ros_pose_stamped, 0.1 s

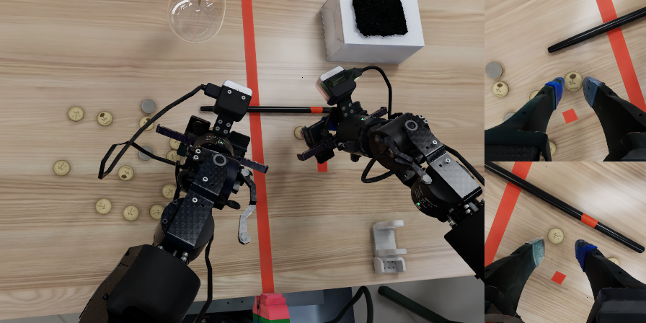R 350 -91 37, 37 19 -91, 45 -89 0, 33. L 340 78 36, 50 -19 -84, -37 -93 -1, 23. Camera 151 201 701, 20 -24 -95, -6 -97 23
right_pose: {position: {x: 0.3503, y: -0.0915, z: 0.0372}, orientation: {x: -0.950, y: -0.228, z: -0.205, w: 0.048}}
right_gripper: {position: 0.0335}
left_pose: {position: {x: 0.3401, y: 0.0782, z: 0.0358}, orientation: {x: 0.943, y: -0.182, z: 0.275, w: 0.050}}
left_gripper: {position: 0.0233}

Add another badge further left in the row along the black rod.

right_pose: {position: {x: 0.3383, y: -0.1199, z: 0.0461}, orientation: {x: -0.958, y: -0.187, z: -0.215, w: 0.037}}
right_gripper: {position: 0.0329}
left_pose: {position: {x: 0.3426, y: 0.0342, z: 0.0368}, orientation: {x: 0.932, y: -0.222, z: 0.278, w: 0.065}}
left_gripper: {position: 0.0118}
